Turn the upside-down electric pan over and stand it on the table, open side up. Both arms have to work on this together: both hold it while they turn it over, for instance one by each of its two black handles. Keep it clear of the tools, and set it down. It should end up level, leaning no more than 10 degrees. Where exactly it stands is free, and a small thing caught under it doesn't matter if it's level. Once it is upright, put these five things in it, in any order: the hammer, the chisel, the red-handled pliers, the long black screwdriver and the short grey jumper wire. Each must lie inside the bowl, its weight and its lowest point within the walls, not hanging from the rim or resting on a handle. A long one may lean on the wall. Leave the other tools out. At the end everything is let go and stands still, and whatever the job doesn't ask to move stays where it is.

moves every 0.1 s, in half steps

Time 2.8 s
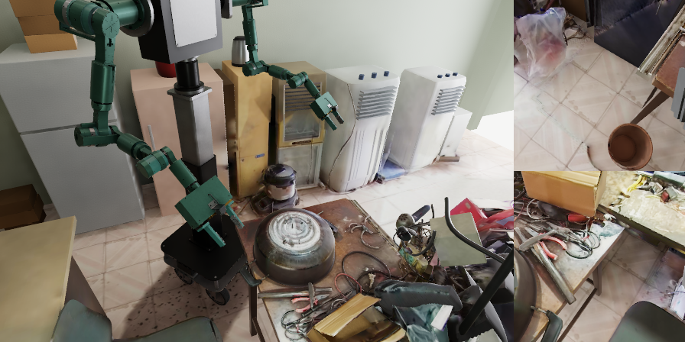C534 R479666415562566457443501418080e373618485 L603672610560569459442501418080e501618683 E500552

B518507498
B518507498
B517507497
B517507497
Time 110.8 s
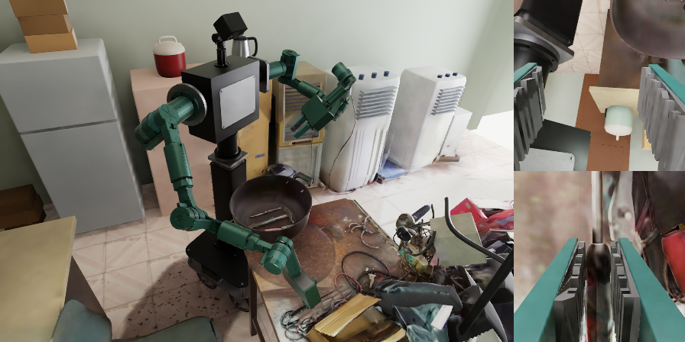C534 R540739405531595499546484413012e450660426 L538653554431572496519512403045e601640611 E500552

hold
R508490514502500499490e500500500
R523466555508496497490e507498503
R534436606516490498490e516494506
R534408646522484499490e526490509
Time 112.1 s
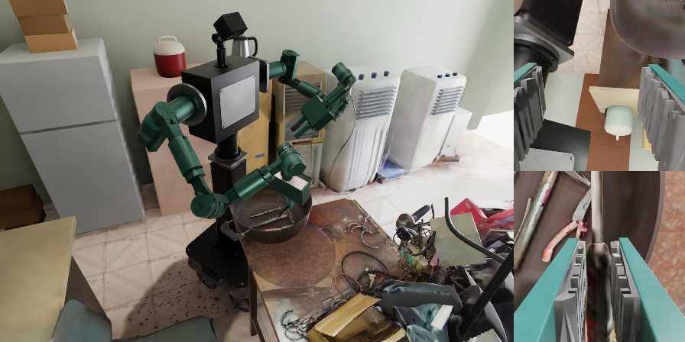C534 R527689478512595528577509437012e464652431 L538653554431572496519512403045e601640611 E500552

R487490509e504498502
hold
hold
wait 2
R495528504496502498490e488514501
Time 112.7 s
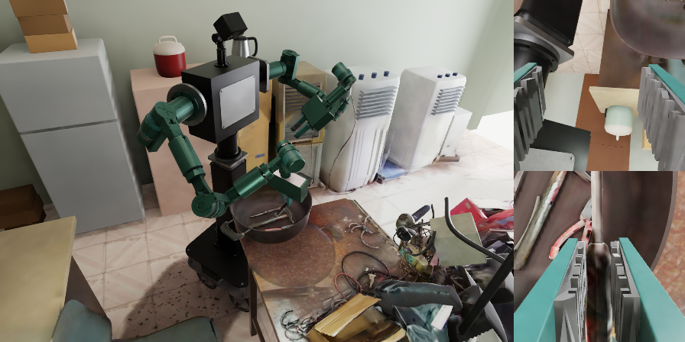C534 R526689479512595527578508438012e463654431 L538653554431572496519512403045e601640611 E500552

R481592518489506495490e462548502
R454654543487506492490e429582507
R421678572492502489490e399596511
R397658596502498486490e386590513
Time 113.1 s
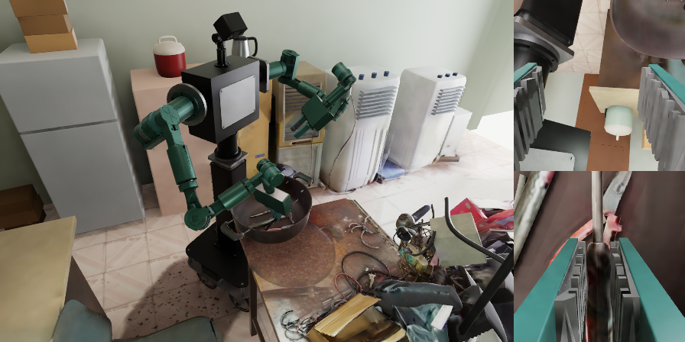C534 R515720491521596521576498435012e450667433 L538653554431572496519512403045e601640611 E500552

R399608602509494486490e398568512
R426558573507494493490e435538509
R467522529e474516504
R495504504
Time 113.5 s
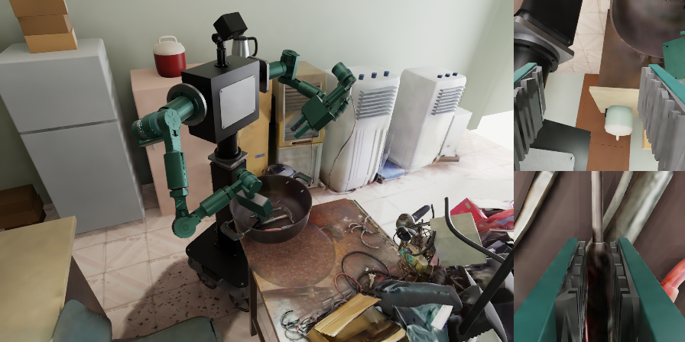C534 R501731503524594525578497437012e437676435 L537653554431572496519512403045e601640611 E500552

hold
hold
hold
R500502500500500500535
R500502500500500500535
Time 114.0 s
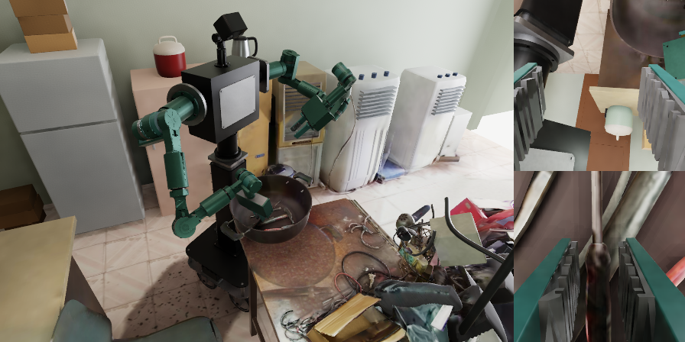C534 R502731503524594525578497437024e437676435 L537653554431572496519512403045e601640611 E500552

R500500500500500500527
R500500500502500499515
hold
hold
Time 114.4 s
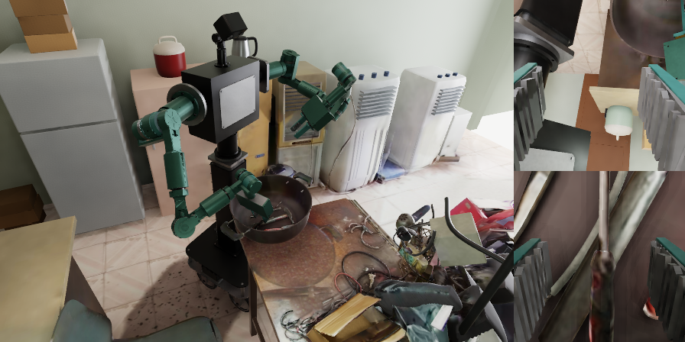C534 R502731503525593525578497437046e436676435 L537653554431572496519512403045e601640611 E500552

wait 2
R499488498
R496476498
R495474496
R496474495
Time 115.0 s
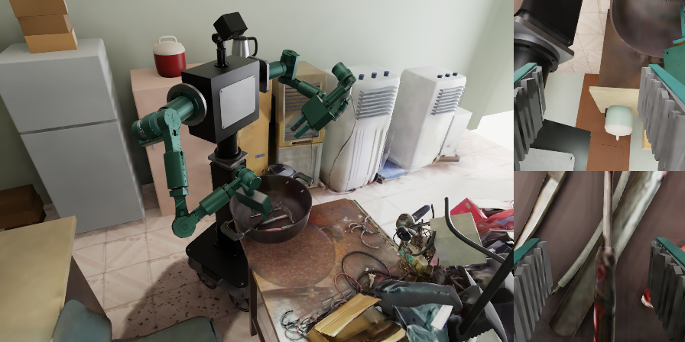C534 R501727503525593526578497437046e437674433 L537653554431572496519512403045e601640611 E500552

R498484497
R500496500e510486490
Re509488491
hold
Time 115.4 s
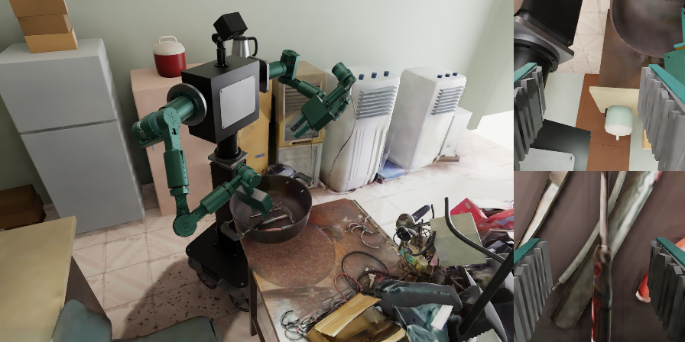C534 R501725502525593526578496437046e439672431 L537653554431572496519512403045e601640611 E500552

hold
hold
R512486479497502500500e509486489
R545446433495504496500e523452464
R574394390491506491500e531416441
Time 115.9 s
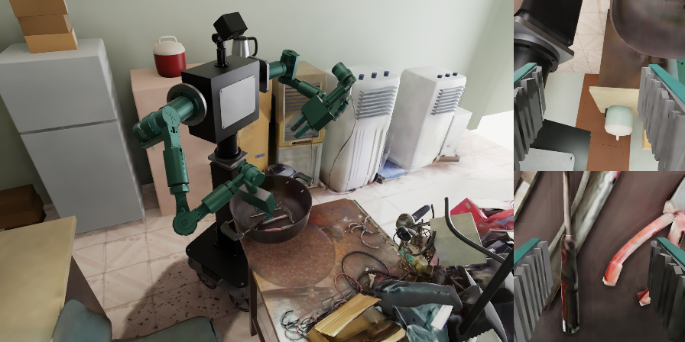C534 R507716493527593523576494436046e441665427 L537653554431572496519512403045e601640611 E500552

R579358374492508489500e530396432
R565354389495508486500e517398438
R537398429497504490500e506430461
R513458471e502472486
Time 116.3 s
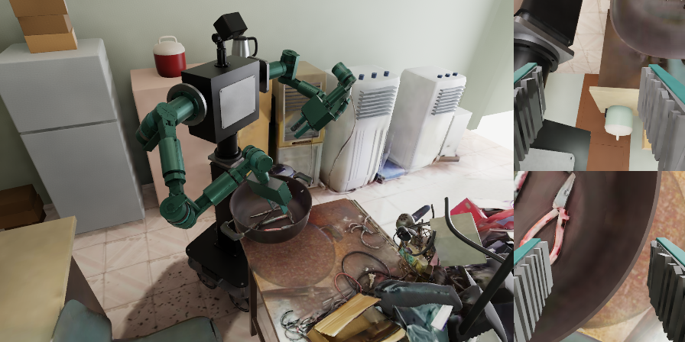C534 R519692474536592519573485433046e445648416 L537653554431572496519512403045e601640611 E500552

R502492496
hold
hold
hold
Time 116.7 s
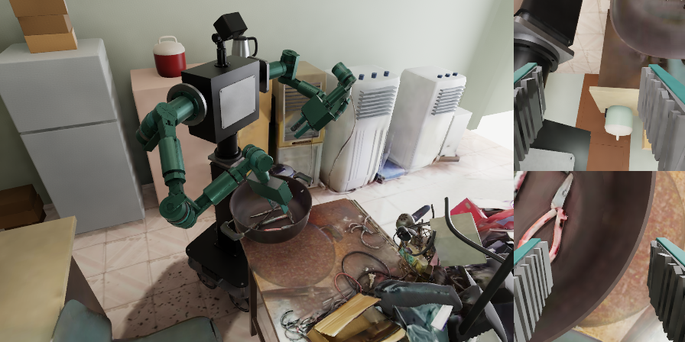C534 R519691473536592519573485433046e445648416 L537653554431572496519512403045e601640611 E500552

hold
hold
hold
hold
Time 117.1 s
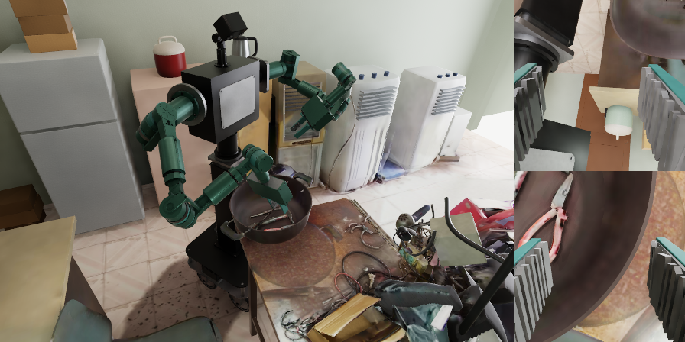C534 R519691473536592519573485433046e445648416 L537653554431572496519512403045e601640611 E500552

hold
hold
hold
hold
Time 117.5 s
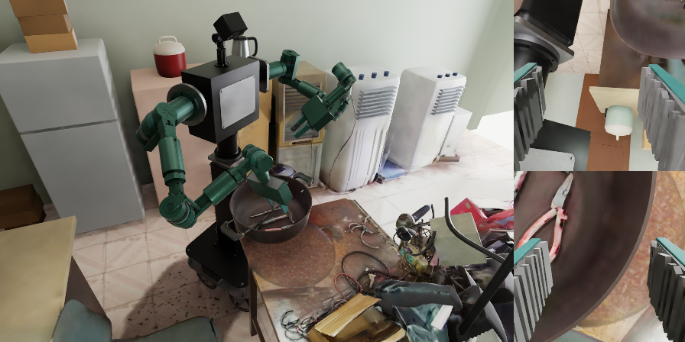C534 R519691473536592519573485433046e445648416 L537653554431572496519512403045e601640611 E500552

done
